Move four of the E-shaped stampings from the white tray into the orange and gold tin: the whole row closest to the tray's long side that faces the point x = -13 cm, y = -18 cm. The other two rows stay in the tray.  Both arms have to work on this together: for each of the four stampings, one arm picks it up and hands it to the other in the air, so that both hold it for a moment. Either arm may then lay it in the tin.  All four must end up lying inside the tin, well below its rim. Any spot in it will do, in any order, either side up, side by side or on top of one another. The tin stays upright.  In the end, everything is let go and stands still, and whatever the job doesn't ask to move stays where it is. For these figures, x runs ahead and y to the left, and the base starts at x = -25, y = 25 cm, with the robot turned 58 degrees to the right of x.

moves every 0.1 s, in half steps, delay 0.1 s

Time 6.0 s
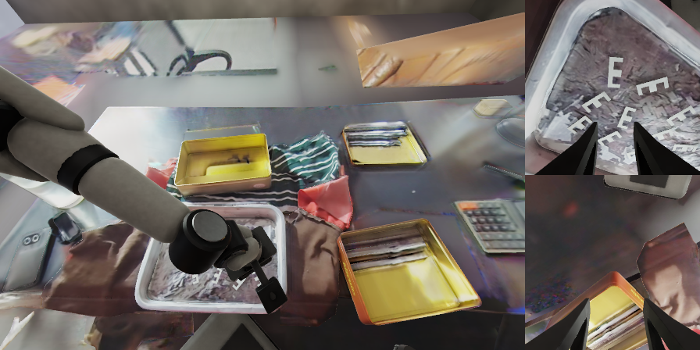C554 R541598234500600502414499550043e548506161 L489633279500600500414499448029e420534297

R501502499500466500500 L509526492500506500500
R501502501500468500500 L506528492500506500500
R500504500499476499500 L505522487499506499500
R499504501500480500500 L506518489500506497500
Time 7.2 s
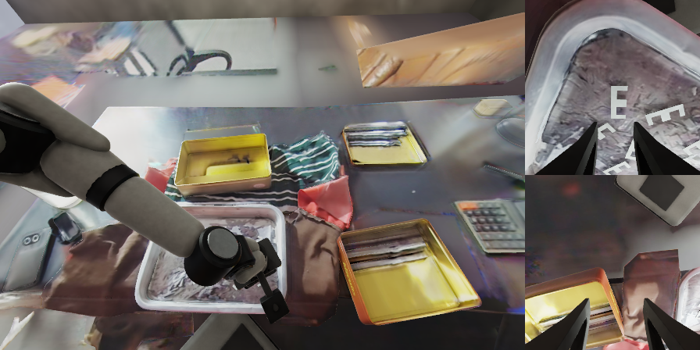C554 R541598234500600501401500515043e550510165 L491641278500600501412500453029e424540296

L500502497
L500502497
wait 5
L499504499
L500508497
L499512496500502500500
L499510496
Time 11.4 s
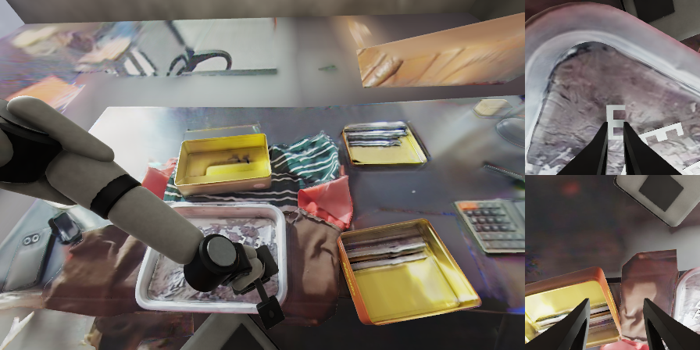C554 R541598235500600501401500514044e550510165 L490645276500600500410500456012e424542295

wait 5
R487498504510498499500 L501490504499502499500
R473498509518496499500 L501478504496506498500
R453498511528498501500 L503462506493510498500
R448500515535498500500 L501450507493512498500
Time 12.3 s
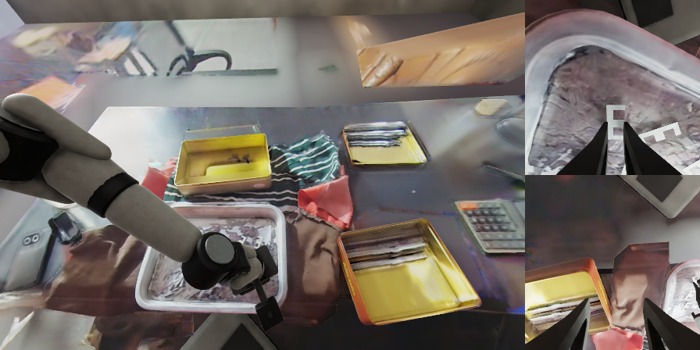C554 R536597238501599514401499511044e549510161 L490643275502600497409500459013e422540295

R439498513538496500500 L499446511493512498500
R439500510535498500500 L498446513492510500500
R441500513535498500500 L499446514492510500500
R441500516535496500500e480486478 L502446514492512500500
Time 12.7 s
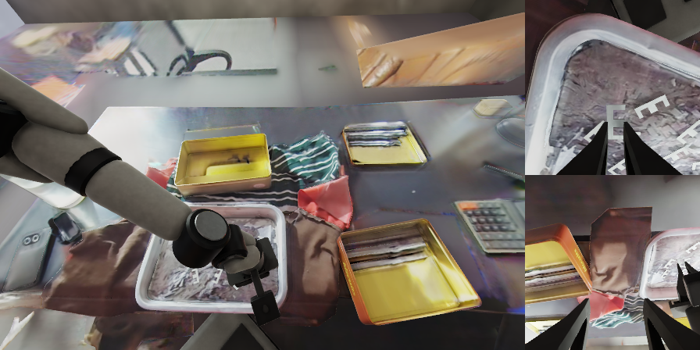C554 R525596242501592538400498507044e546509153 L490635276503600492406500466013e420533296

R441500518535496500500e482488486 L501448513492512500500
R451490529540496496500 L501446513493512498500
R457488536541496495500 L501446510493512498500
R438500524537496502500 L501446510492512500500
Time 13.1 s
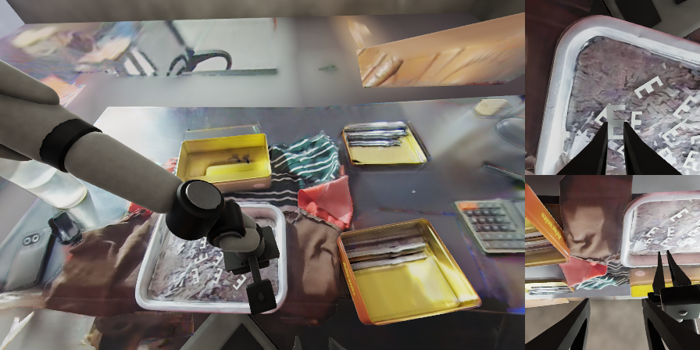C554 R513596247500578562400498503044e544509150 L491625278503599486403500475013e416525297

R445504529537496499500e510518534 L501446510492512500500
R445504531537496499500e520496579 L501444510493512498500
R464498546539494492500 L500446506492512500500
R466484564543492491500 L501446504492512500500
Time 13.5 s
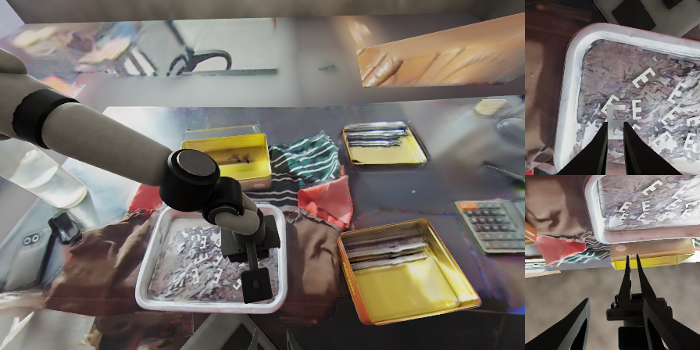C554 R499597253498558582400495501044e546513162 L492614279503598478401500485013e413518297

R463496555537492493500 L500448503493510498500
R468504545527492494500 L500454500493510498500
R477500543520494495500 L499464499494508500500
R484500536511496498500 L499470499497506500500
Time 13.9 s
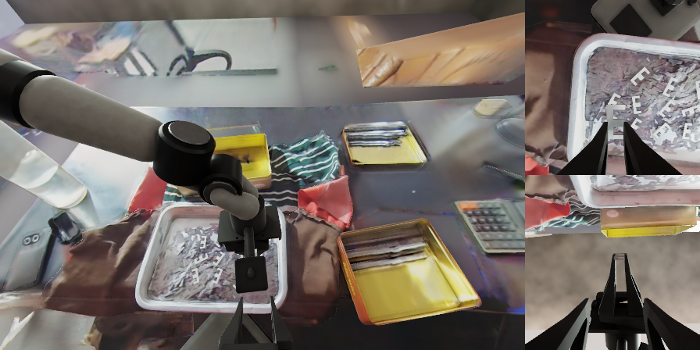C554 R493596262496539592400498497044e549516183 L492607280503596473400501491013e411514296

R495506527 L499474499497506500500
R502506523 L500476497497506500500
R506508516 L499478499
R504508513 L497482497499502501500
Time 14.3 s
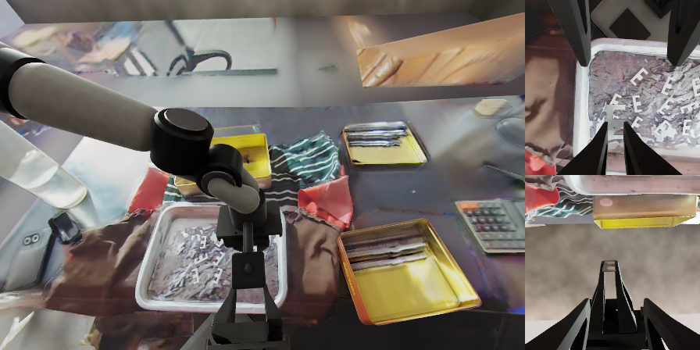C554 R491596266495537593400499495044e548517189 L492604279503596472400501494013e410513296

R507508510 L499486499
R507506505 L499488496
R507506502 L499488493
R508506500 L498488489
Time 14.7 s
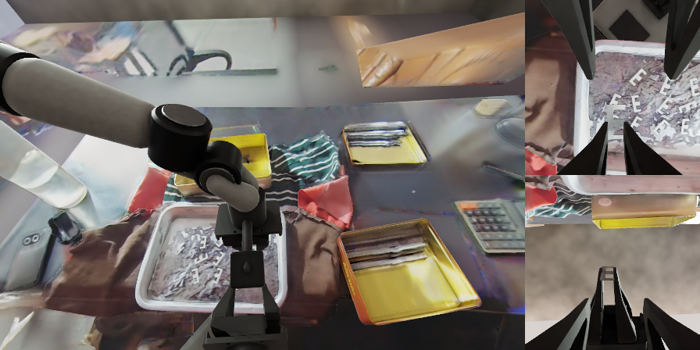C554 R490597268495537593400499495044e548518190 L492602279503596471400501495013e410512296

R508506500 L498490489
R508506500 L496492493
R506504500 L495494494
L493496495
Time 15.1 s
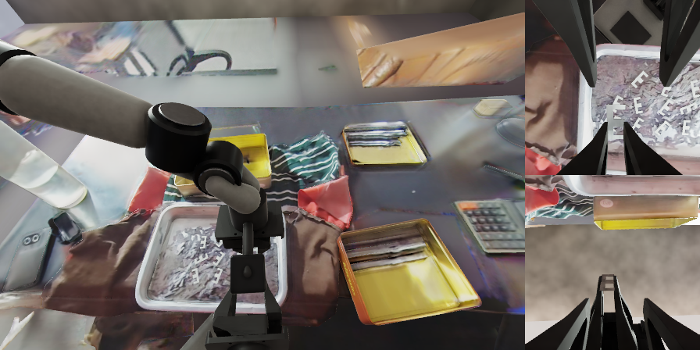C554 R491597268495538592400499495044e548518190 L493601277503596472400502495013e410511295

L494498497
L494498497
L494498497
L494498497
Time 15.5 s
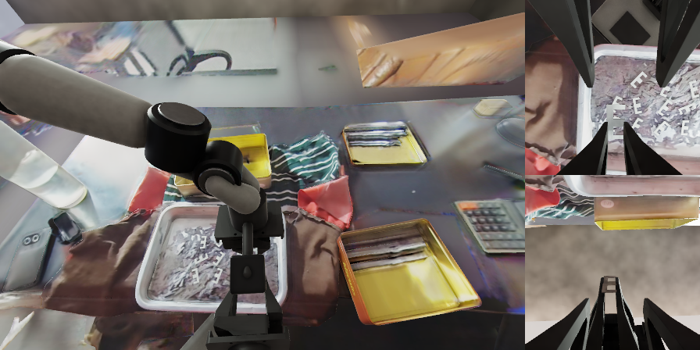C554 R491597268495538592400499495044e548518190 L492600277502596472400501495013e410511295

hold
hold
hold
hold
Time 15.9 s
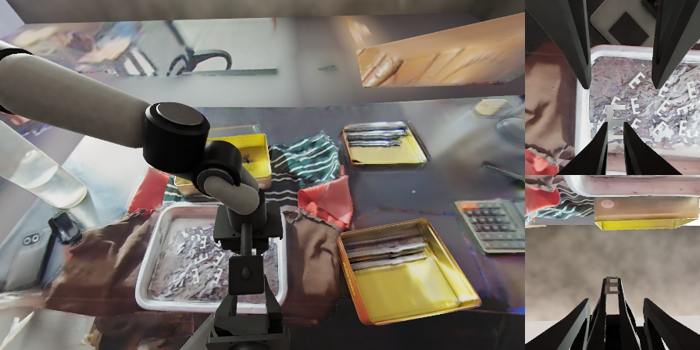C554 R491597268496538592400499495044e548518190 L492600277502596471400501495013e409511295

L499496490
L497494481
L497494479
L498496486
L500498494
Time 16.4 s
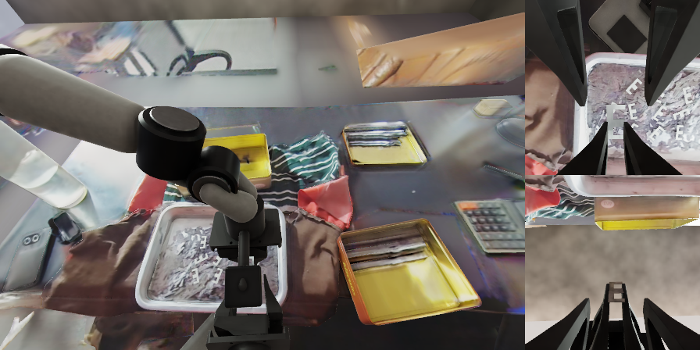C554 R491597268496538592400499496044e548518190 L491599273501596471400500495013e409510295

L502496496
L503496494
L503496492
L502496490
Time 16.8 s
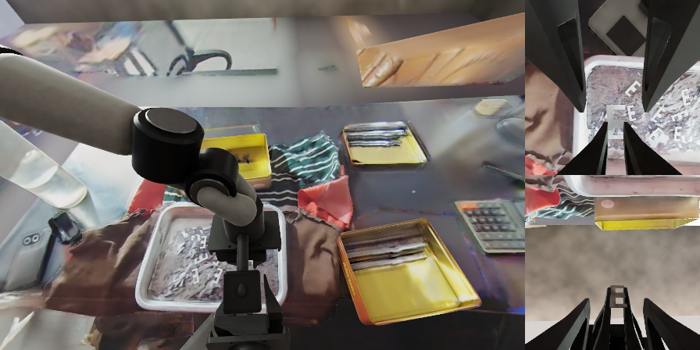C554 R491597268496538592400499496044e548518190 L491599272501596471400500495013e409510295

L503496492
R500500500500500500464 L503496494
R500500500500500500464
R500500500500500500478
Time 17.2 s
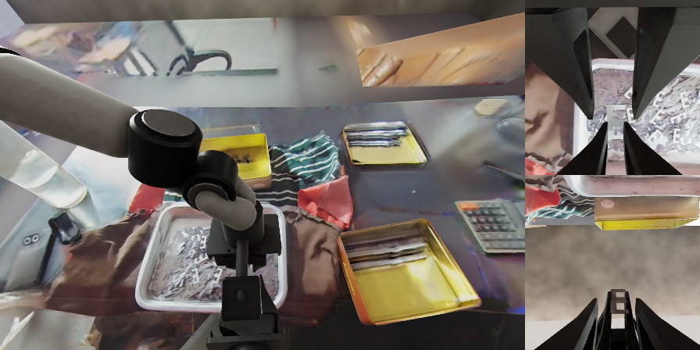C554 R491597268495538592400499495012e548518190 L491598271502596471400500495013e409510295

hold
hold
hold
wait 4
L500496503499502499517
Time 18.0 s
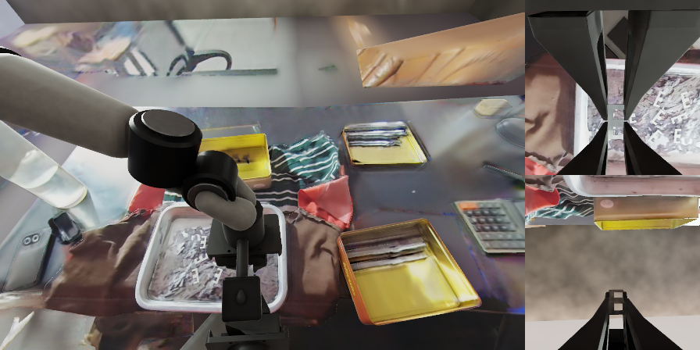C554 R491597268495538592400499495012e548518190 L491598271502596471400500495013e409510295

L501492507499502499517
R501492486 L501478518500500500511
R500486470 L503466527
R519484467 L503466530
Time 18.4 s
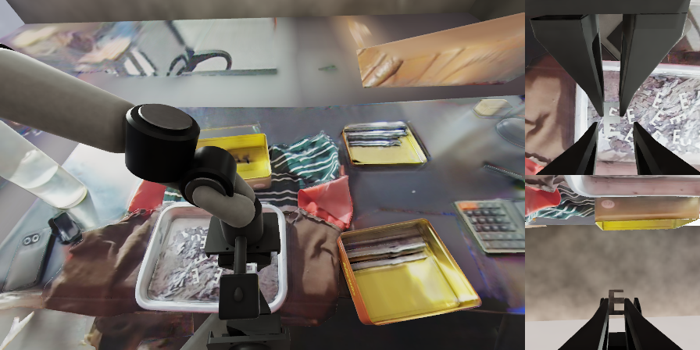C554 R492597265496539592400500496012e548517188 L491595272502595470400501496029e408508294

R538482473 L500474524
R560488489496502501490 L495494515503504500500
R570498496489504502490 L492510512504510499500
R574498501489506502504 L490520509506512497500
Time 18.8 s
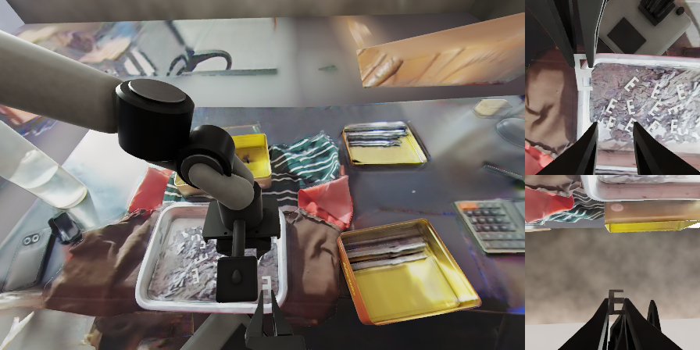C554 R502596262497542590400497497012e548511182 L491592275502596472400502499029e407506293

R575500508486508502500e496472455 L487532506507514499500
R577508508480510502500e496478455 L484544501507518499500
R573508506479512503490 L486550499506518497500
R565516503478510506490 L490548495506520497500
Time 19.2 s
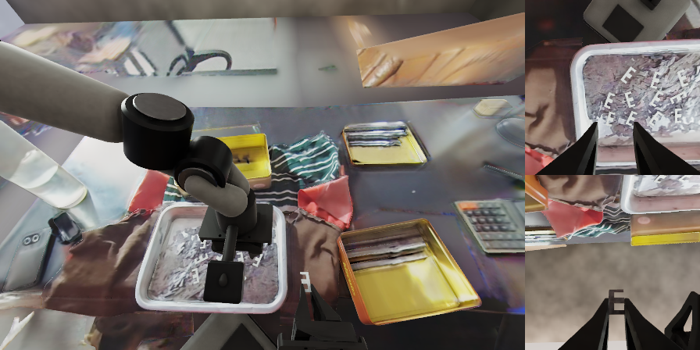C554 R517599263502554584400496505012e547506176 L487599276500597477400502509029e407508294

R567512512480510505504 L490548495506520497500
R573514515479510503500e501496489 L492546494506520497500
R567518512479510503500e503504494 L490548495506520497500
R566528507478512506490 L493548495507520496500
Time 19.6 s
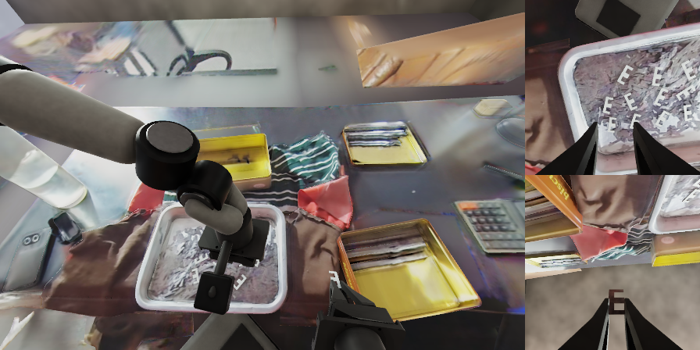C554 R532600268507565575401495513012e547504175 L485608276498598481403503523029e409513295

R559538500477510507490 L493548495507520496500
R556534511478508506504 L493548493506520497500
R552534518478508506500 L493550495506520497500
R550540514478510506500 L495550494506520497500
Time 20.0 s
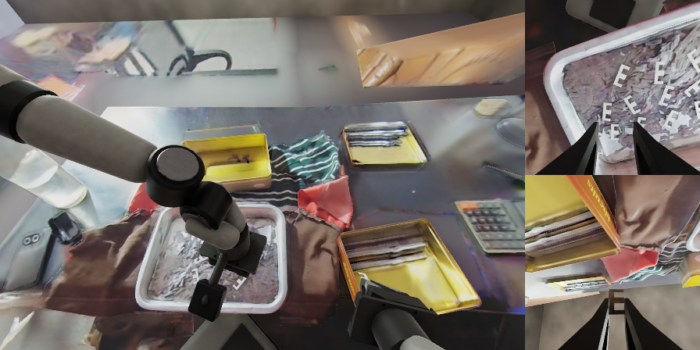C554 R546609268511578562403495523013e548506179 L483618275498599487407503535029e411517296

R545546511478508506490 L495548494506520497500
R542550510477508507490 L496548493506520497500
R539554513478508509504 L495548494506520497500
R529558514480510508500 L497550494506520497500
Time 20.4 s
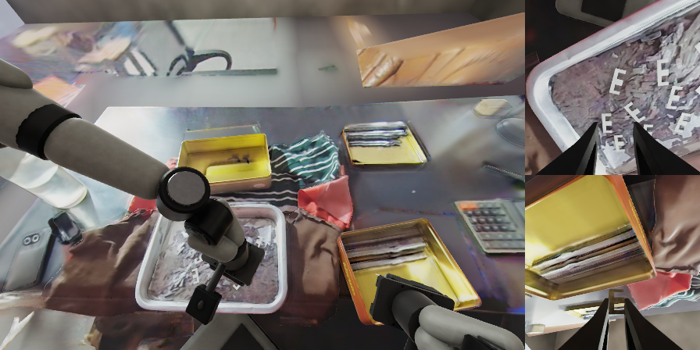C554 R558618269512587548405496531012e549512188 L482627275498600492412502547029e414522296

R522566510478510506500 L499550496506520497500
R515564508480508508490 L497546494506518497500
R507542507488504505490 L499530493503512497500
R497534506490502504504 L500524494501510499500
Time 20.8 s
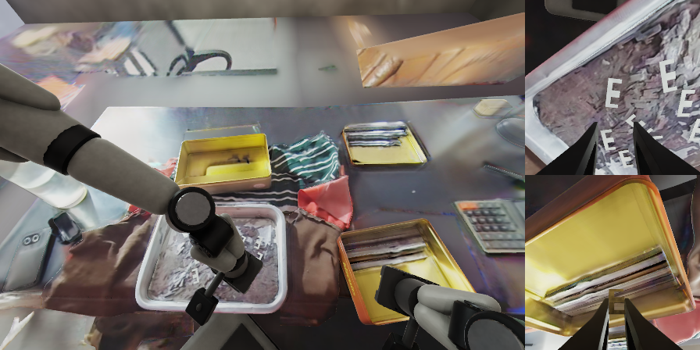C554 R564629270513593535408498538012e549519196 L481635274499600496417502556029e417527297

R496536504490504504500 L503524500504512499500
R497534506490504504500 L501524499504512499500
R494530503493502504490 L500520494501510499500
R496522504494502503490 L502516496501508499500
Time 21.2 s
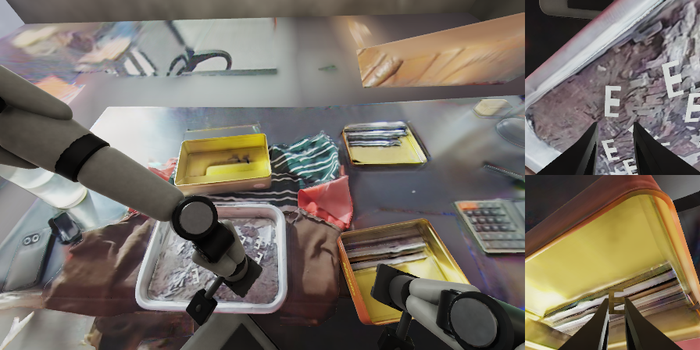C554 R564635271511595529409499541013e547524201 L481639275500600498421501562029e418529297

R497518503494502503504 L500516497
R496514504 L500512497
R496512504497500503490 L500512497500506500500
R496512501496500501490 L501510499501506499500
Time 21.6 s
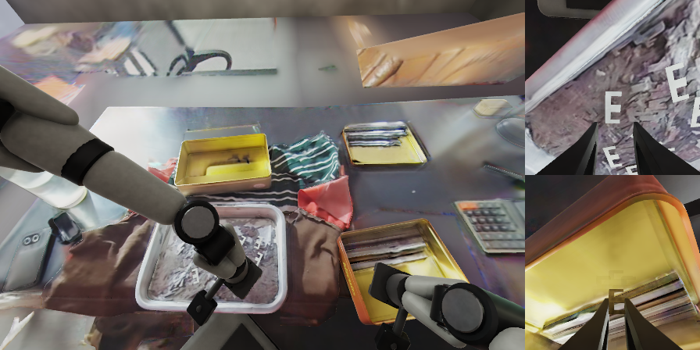C554 R564638271511596525409499542013e546527204 L481641275500600499423501563029e419530296

R497510503497500500504 L500510497
R496510504499500501500 L500510497500504500500
R497510503499500501490 L501508499
R496504501 L501506499
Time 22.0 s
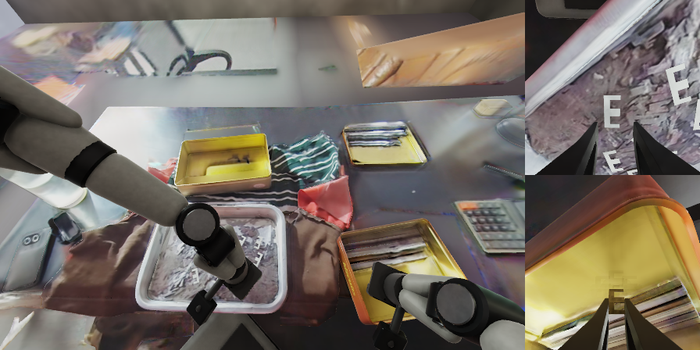C554 R564640271511597523410500543013e546528205 L481642275500600500424500565029e419531296

R496502501499500501504 L501504499
R494500503
R496500504500498500490
R497500503
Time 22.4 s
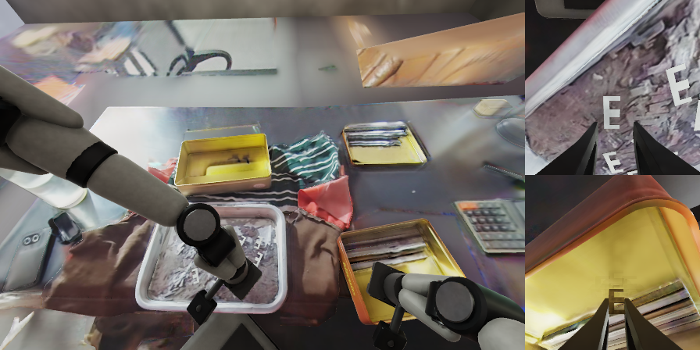C554 R564640271511597523410500543013e545529205 L481642274500600499424500565029e419531296

R496500501501498501504
hold
R499500501500500500490
hold
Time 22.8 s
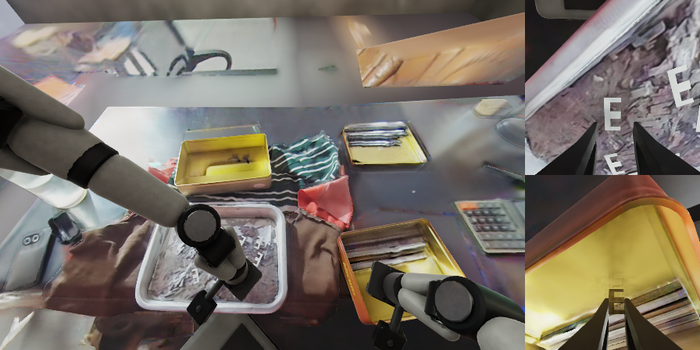C554 R564640271510597523410500543013e545529206 L481643274500600499424500565029e420532296

R499500499500500500504
R497500500500500500517 L503504500
R500500500500500500517 L504508499501500499500
R501498501500500500513 L506510497
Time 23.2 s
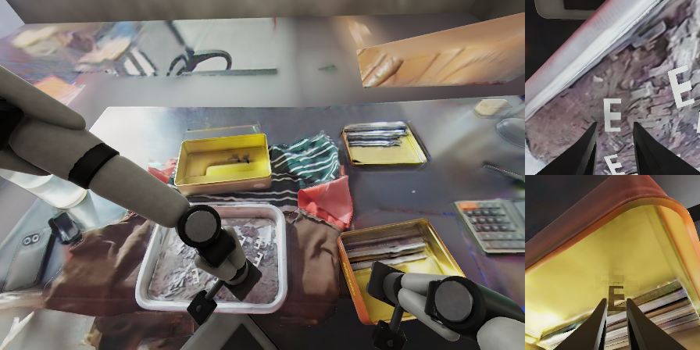C554 R564640271510597523410500543026e545529206 L481644274500600500425500566029e420532296

R501500499 L506508500
L506506503
L504506504
L504506502
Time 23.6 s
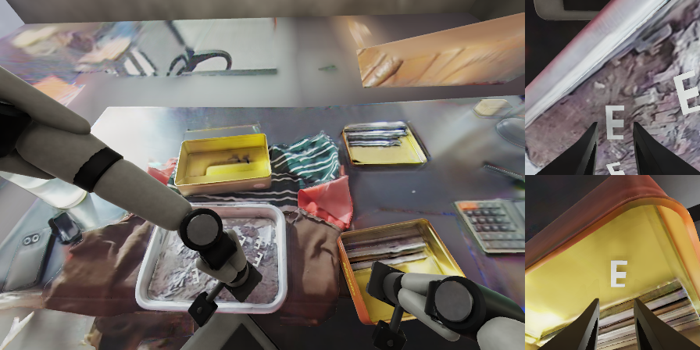C554 R564640271510597523410500543028e545529206 L481645274500600499425500566029e421533296

L504504504
L504502504503498500495
L504502504503498500495
L504504504501498499495
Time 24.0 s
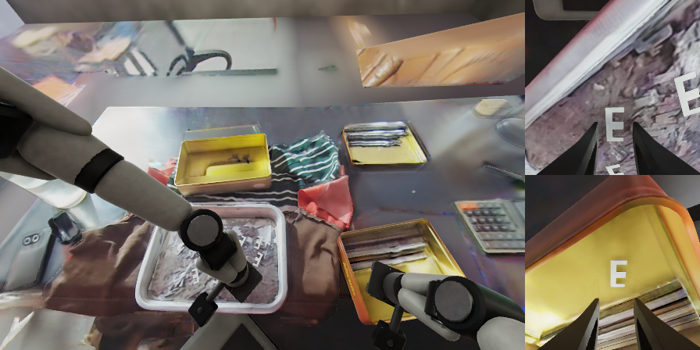C554 R564640271510597523410500543028e545529206 L481645274500600500425500566024e421534296

L504502504501498499495
L503500503501498499495
L503502503501498499495
L503502503501498499495
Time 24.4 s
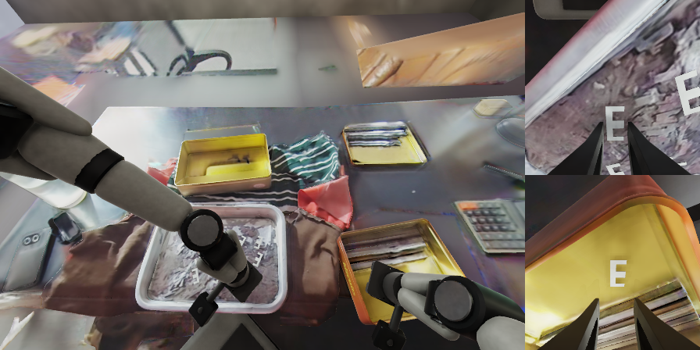C554 R564640271510597523410500543028e545529206 L481645274500600500425500566019e421534296

L503500503501498499495
L501502501501498499495
L501502501500498500495
L500500503500498500495
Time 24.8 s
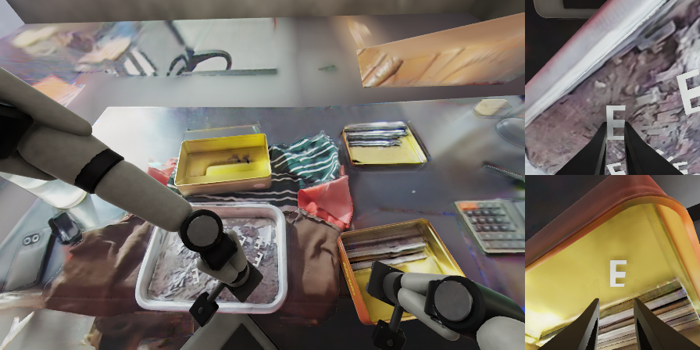C554 R564640271510597523410500543028e545529206 L482645274501600500425500566013e421534296

L499500501500498500495
L499502501500498500495
L499500501500500500495
L499500501500500500508
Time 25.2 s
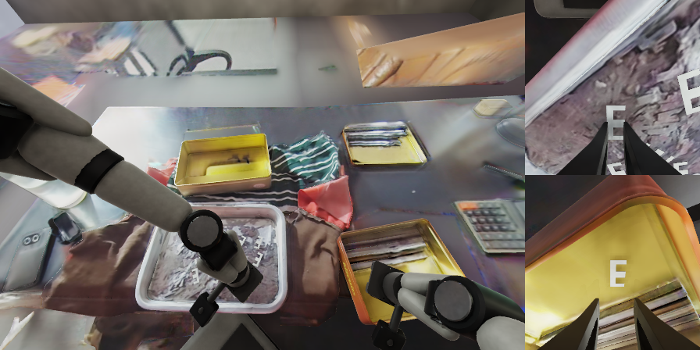C554 R564640271510597523410500543028e545529206 L482645274501600500425500566012e421534296

hold
hold
hold
R493478495509496498516 L500488503499492501500
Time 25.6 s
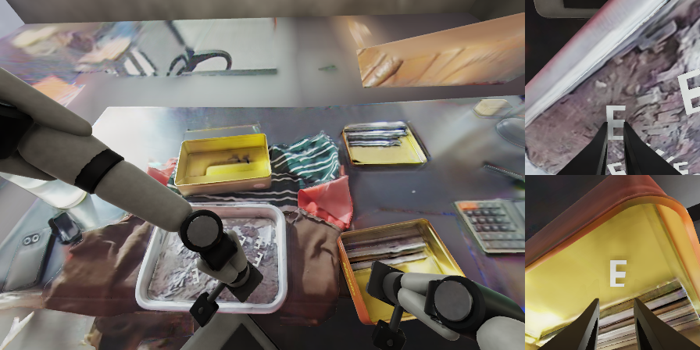C554 R564640271510597523410500543028e546528205 L482645274501600500425500566013e421534296

R486456494519492497516 L501476501496486501500
R474448478522490494510 L505464506494482503500
R473450468523492493500 L507460510496482504500
R459462461522490494500 L509460516497482503500
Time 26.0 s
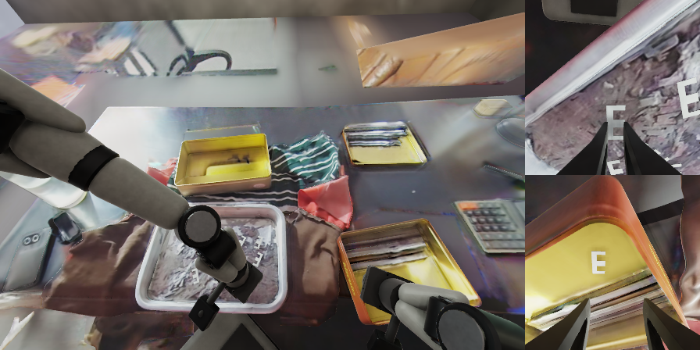C554 R556633269510592537407495536043e549522195 L482641273499600495418502558013e419532296

R458470463523490493500 L509460513496482501500
R454474464523490493500 L509462513494482503500
R449480465522490494500 L511462515496484504500
R445480469522490494500 L512462513496484504500
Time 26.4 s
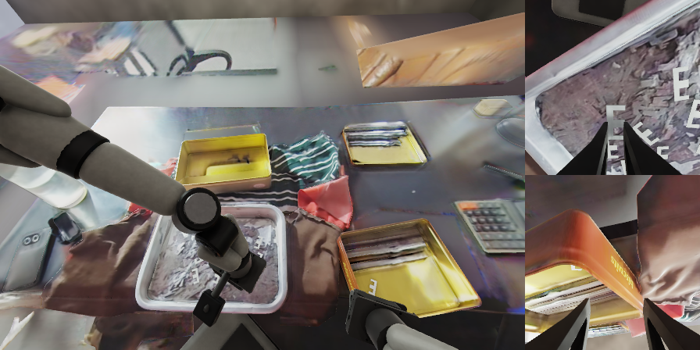C554 R545629261509585552404493527043e550517184 L484635275498600491412503548013e417528297

R443478473524490494500 L511460509494482503500
R442480475523490495500 L511460512494482503500
R444474492523490495500 L511460515496482504500
R439468504523490495500 L512460513496482504500
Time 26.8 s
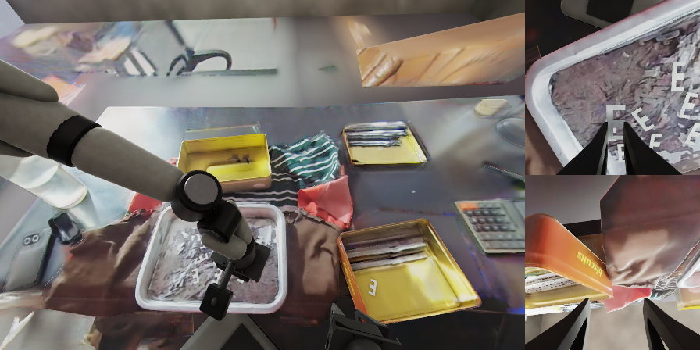C554 R534624257508574566402494519043e550516179 L486628276498599486407503536013e415525297

R439464513523490495500 L511462509494484503500
R428456516527488494500 L512452511494480503500
R417448521531484493500e502518490 L514442512493476504500
R407442525534482496500e501522499 L516436512493476504500
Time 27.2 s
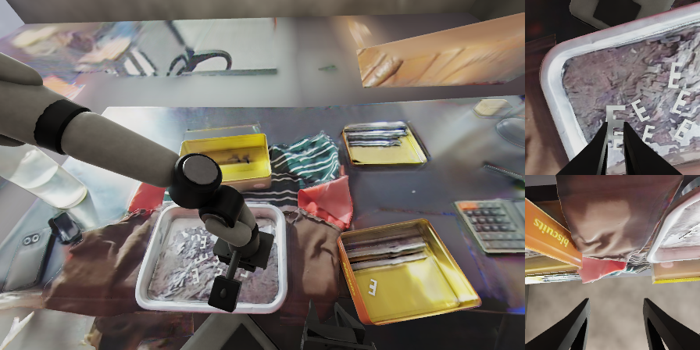C554 R519615261504560580400497508043e550517178 L488620278499598480403503522013e414521297

R410442525534484496500 L515436513493476504500
R413444523530486494500 L510438508491476505500
R401440528528486499500 L510436505491476505500
R410446525517492501500 L507442499493478504500
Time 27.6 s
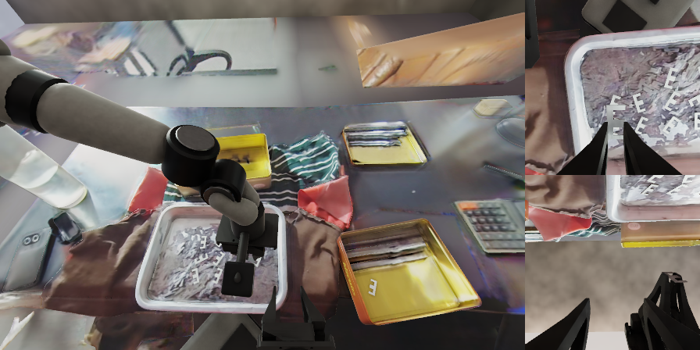C554 R502604265498541591400499498043e549520181 L491608279500596474400501505013e412516296

R421448526507494499500 L504446496493478504500
R455462519 L502464493494488503500
R485486508 L500480494
R503498503e496488514 L499488490
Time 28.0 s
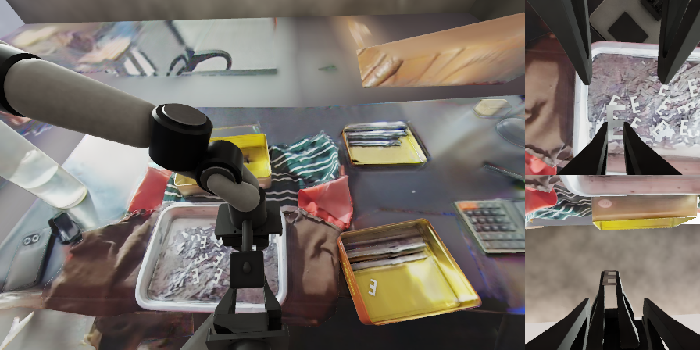C554 R491597268494538592400498495043e549520187 L492602279502596471400500495013e410512296

R506498503e498488515 L498490486
R506500503 L496490490
R506500503 L496494493
L496496496
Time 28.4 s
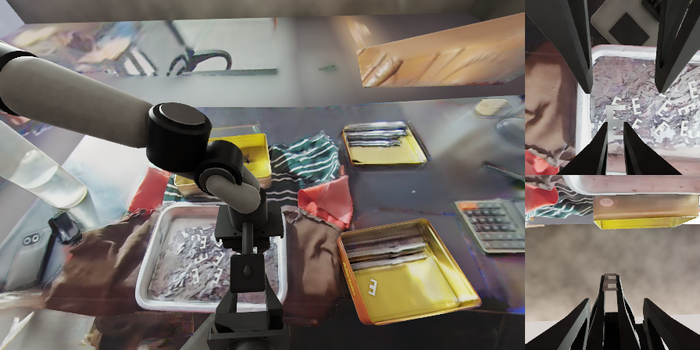C554 R492597269495538593400499495043e549519188 L492601278502596471400501495013e410512295

L495496494
L495496494
L495496494
L497498497
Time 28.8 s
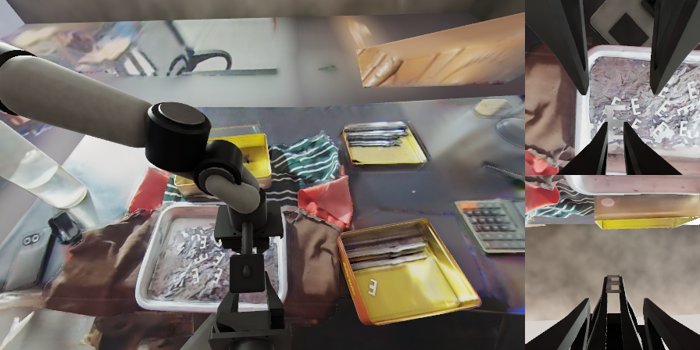C554 R492597269495537593400499495043e549519188 L492600277502596471400500495012e410512295

hold
hold
hold
L499496490
L499492484
